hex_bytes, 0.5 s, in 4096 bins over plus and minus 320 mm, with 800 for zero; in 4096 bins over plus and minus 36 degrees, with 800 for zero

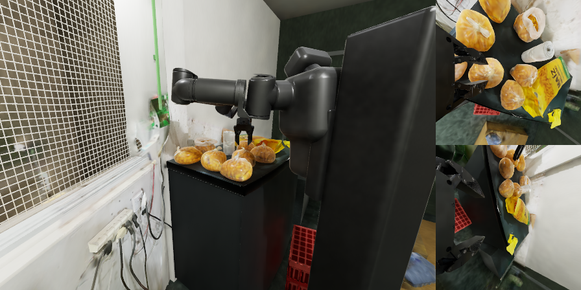R 726 161 1070, -47 57 68, 82 -1 57, 103. L 151 255 1060, 8 87 49, 99 0 -16, 47. Camera 416, 0 25 97, 100 0 0

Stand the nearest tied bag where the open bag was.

80080080080080080000081E8009238008007FD8A9
